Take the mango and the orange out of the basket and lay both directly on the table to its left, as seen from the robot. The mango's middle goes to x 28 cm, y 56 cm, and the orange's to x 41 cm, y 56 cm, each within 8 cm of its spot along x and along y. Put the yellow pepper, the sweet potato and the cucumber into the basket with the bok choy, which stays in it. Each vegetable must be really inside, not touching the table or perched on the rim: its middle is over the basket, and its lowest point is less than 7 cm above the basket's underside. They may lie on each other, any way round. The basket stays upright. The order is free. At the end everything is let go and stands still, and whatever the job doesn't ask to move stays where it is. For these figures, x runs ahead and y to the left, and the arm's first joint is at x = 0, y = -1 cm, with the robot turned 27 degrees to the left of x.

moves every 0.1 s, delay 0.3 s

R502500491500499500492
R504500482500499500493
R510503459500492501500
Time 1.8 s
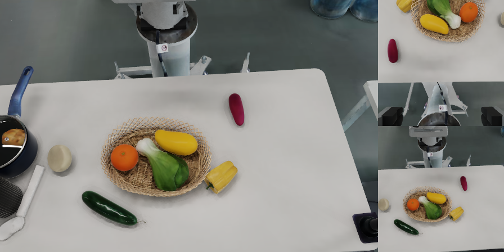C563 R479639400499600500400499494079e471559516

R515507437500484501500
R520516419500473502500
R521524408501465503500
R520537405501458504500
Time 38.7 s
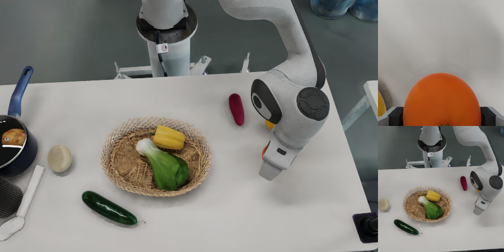C563 R560706333500600503447503416069e505593417

R508509490497502500500
R508509491497502500500
R508510491497502500500
R507510493497502500500
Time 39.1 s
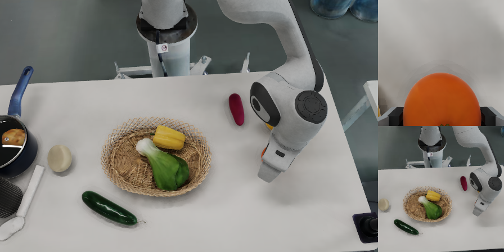C563 R560708333500600503446503416069e506594416

R506508495
R504504497
R501500498
R499498499
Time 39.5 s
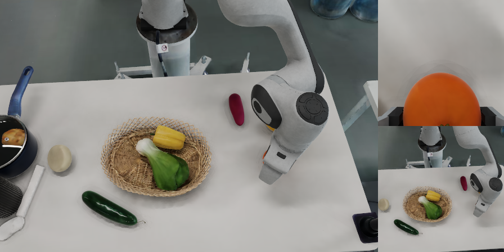C563 R562710331500600501445501417069e506596415

R498497500
R498498501
R499499502
R499499502
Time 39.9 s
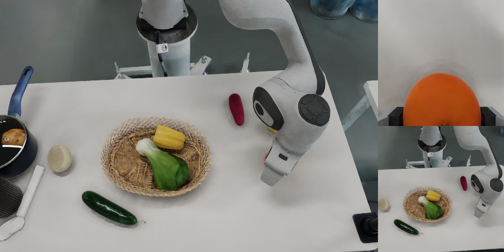C563 R563711330500600500444500417069e507598415

R499499502
R499499502
R499499502
R499499502
R499499502
R499499502
R499499502
R499499502
R499499502
R499499502
R499498502501500500514
R499498502501500500510
R499498501501500500508
R499498501
hold
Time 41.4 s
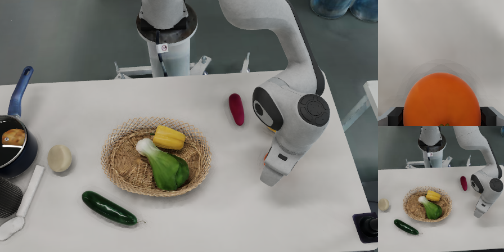C563 R562711330500600500444500417073e507598415

hold
hold
hold
hold
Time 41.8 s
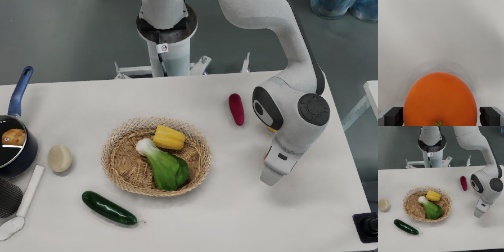C563 R562710330500600500444500417076e507597415

hold
hold
hold
R500491500
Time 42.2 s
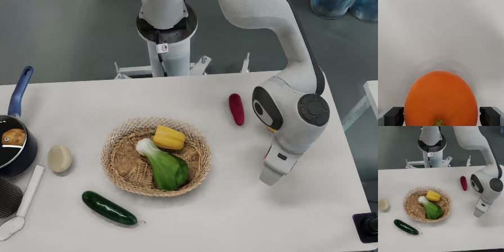C563 R562710331500600501444500417076e507597415

R500482500
R494469512500505500500
R487459525500511500500
R475462548500524500500
R465467567500535500500
R457478580499545500500
R451487586498550500500
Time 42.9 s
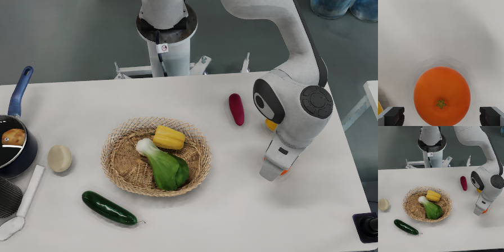C563 R561703333499600501440500420076e505591418

R452493585498548500500
R454495581497545499500
R462494568497535499500
R468493556496527499500
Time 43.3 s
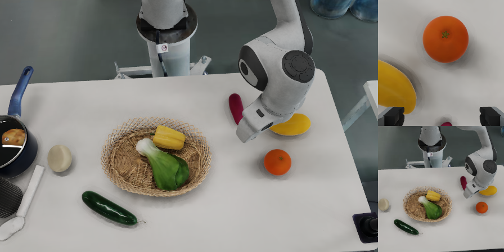C563 R549697356498600503411500455076e500574432

R478493539496518498500
R486493525496512498500
R493495512496508498500
R498496503496505498500
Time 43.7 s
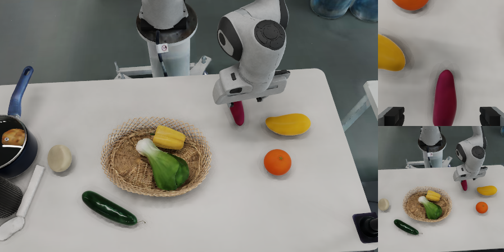C563 R538697374498600504402499482076e496564442

R501497497497504498500
R503498495497504498500
R503499494497504498500
R503499494497503498500
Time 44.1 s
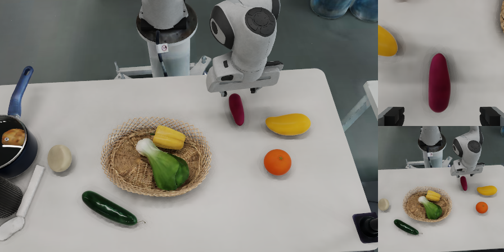C563 R536696379498600503401499485076e494562446

R503499495498502499500
R502500497
R502501498
hold
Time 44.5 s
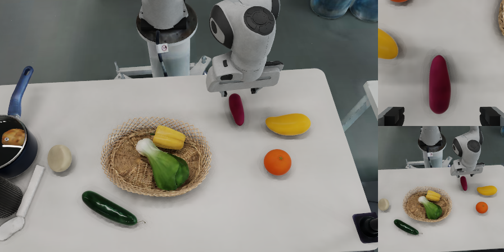C563 R536695378499600501401500487076e495561447

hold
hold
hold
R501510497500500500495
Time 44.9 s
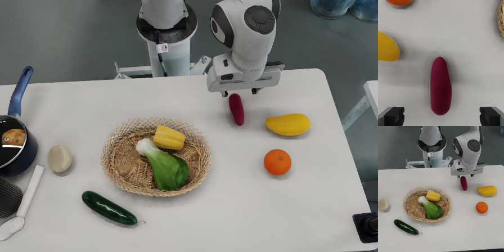C563 R536695378500600501401500488076e495562446

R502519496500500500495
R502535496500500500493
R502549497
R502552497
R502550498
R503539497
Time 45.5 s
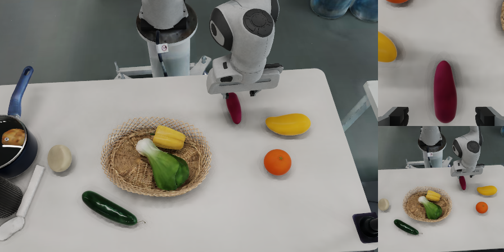C563 R536699377500600500401500488068e497563444

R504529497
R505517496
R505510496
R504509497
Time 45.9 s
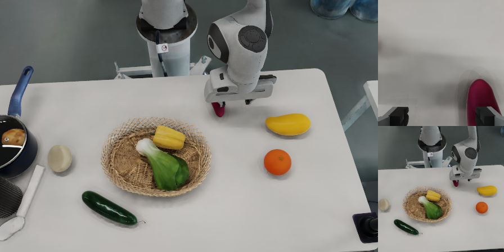C563 R535713378499600500401499489068e501569437

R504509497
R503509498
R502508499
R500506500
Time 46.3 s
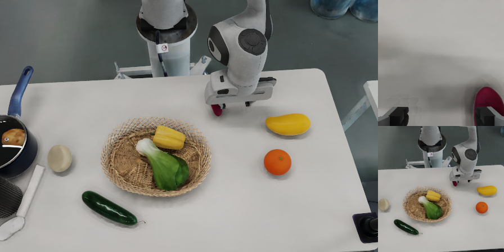C563 R536713378499600500401499489068e502571436

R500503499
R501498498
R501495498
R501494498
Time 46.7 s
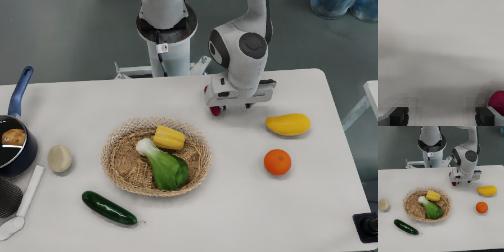C563 R536716378499600501401499488068e503572434

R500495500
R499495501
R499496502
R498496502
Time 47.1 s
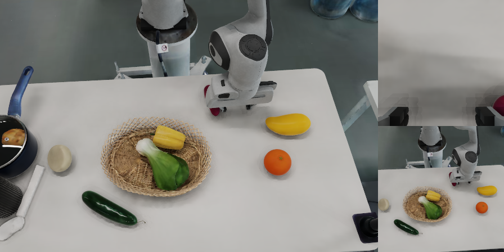C563 R537716377500600500401500489068e503573433

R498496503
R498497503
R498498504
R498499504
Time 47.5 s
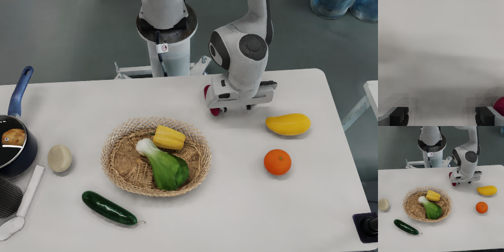C563 R537716377500600500401500488068e503573433

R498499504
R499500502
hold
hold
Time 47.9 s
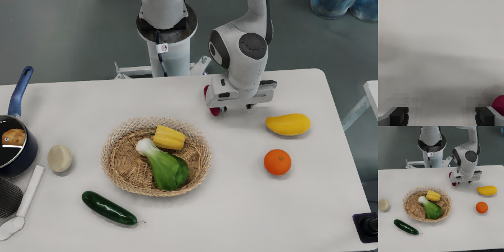C563 R536715377500600500401500488068e503572434

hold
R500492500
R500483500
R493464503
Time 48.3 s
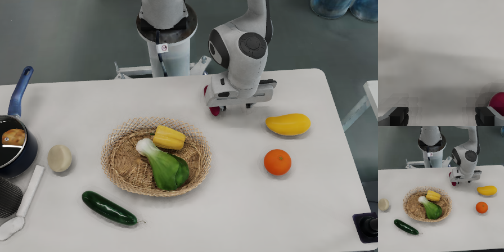C563 R536715378500600500401500488068e502572434

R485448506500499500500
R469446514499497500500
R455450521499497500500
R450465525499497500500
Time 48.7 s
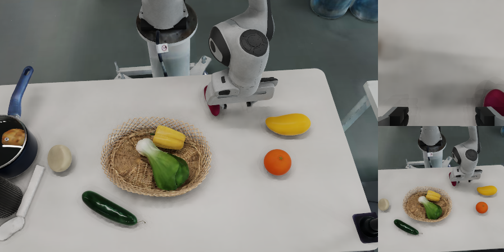C563 R536711378500600501401500488068e501569437

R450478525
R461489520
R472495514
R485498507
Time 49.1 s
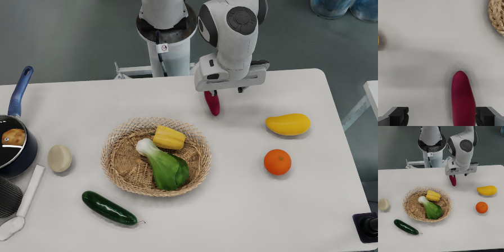C563 R526698382500600501401500486068e492560448

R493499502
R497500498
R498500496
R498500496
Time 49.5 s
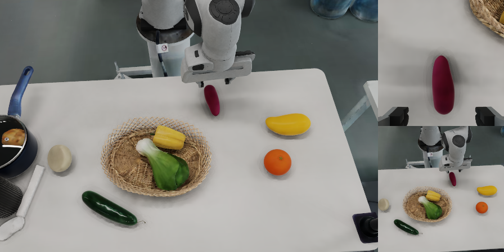C563 R518696387500600502401500485068e487557453

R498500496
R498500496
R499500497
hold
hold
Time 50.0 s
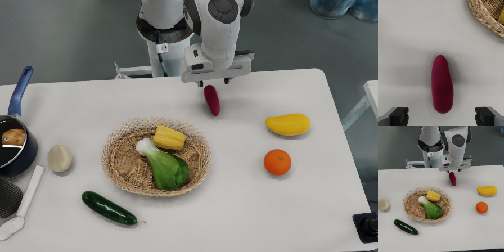C563 R517696387500600502401500485068e487557453

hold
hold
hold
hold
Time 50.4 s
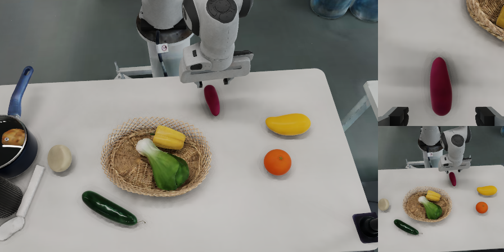C563 R517695386500600500401500485068e487557453

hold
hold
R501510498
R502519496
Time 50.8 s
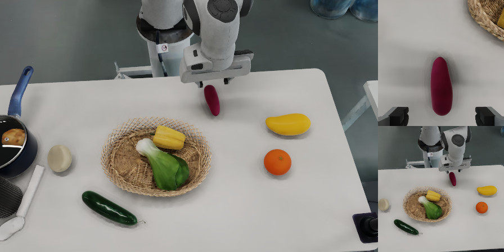C563 R517695386500600500401500484068e487557452

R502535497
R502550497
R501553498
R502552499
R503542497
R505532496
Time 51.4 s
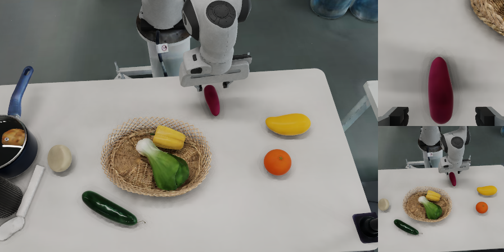C563 R516702386500600499401500484068e489560448

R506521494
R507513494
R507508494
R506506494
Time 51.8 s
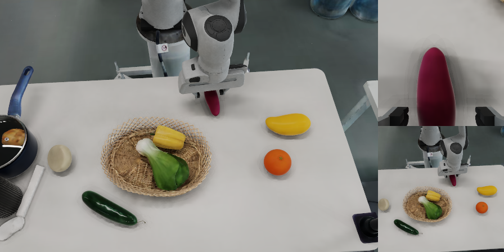C563 R515713388499600500401499483068e494565439

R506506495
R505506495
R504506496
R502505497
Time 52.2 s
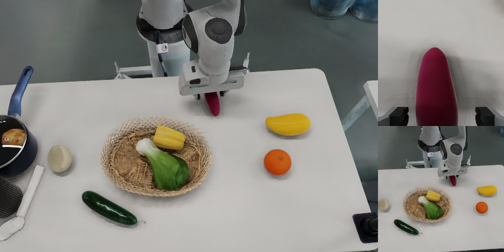C563 R516714387499600499401499483068e495566438

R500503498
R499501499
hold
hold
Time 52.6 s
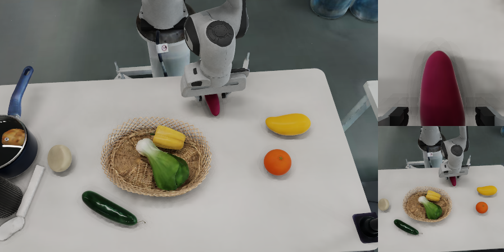C563 R517716386500600500401500485068e495568436

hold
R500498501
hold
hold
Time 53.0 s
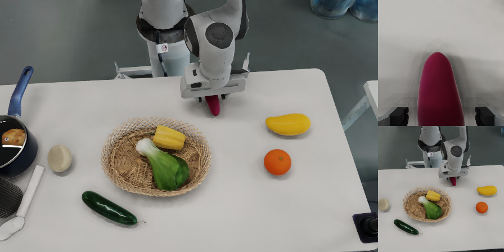C563 R517716386500600500401500485068e495568436

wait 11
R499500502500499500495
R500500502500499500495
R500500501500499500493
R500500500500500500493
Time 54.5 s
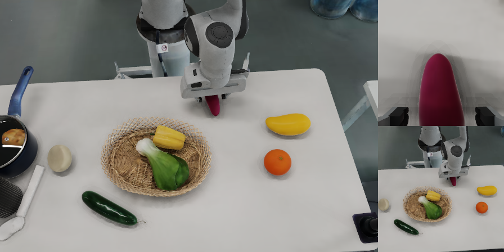C563 R517716386500600500401500484067e495568436

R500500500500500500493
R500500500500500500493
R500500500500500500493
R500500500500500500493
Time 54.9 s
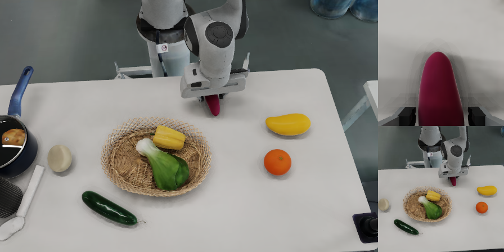C563 R517716386500600500401500484049e495568436

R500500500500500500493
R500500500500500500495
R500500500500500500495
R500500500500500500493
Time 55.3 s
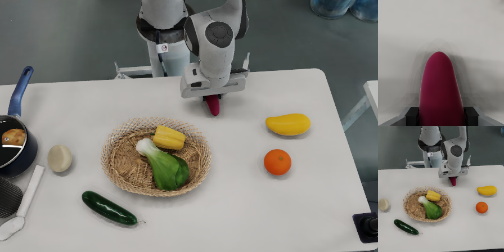C563 R517716386500600500401500484041e495568436

R500500500500500500495
R500500500500500500495
R500500500500500500506
R500491500
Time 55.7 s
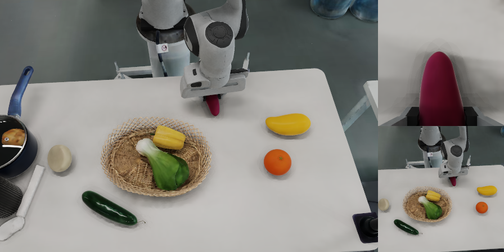C563 R517716386500600500401500484040e495567436

R500481499
R497461490
R494444482500501500500
R485441461500503500500
R477444442500504500500
R470462423500504501500
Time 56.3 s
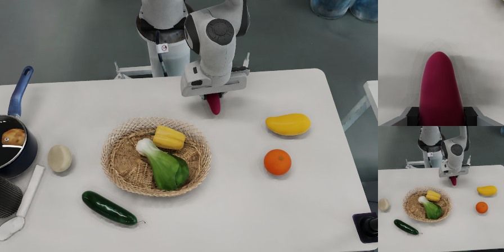C563 R517709385500600501401500484040e492564440

R467480413500504501500
R468500409501504501500
R471515408502504502500
R477530417502503502500
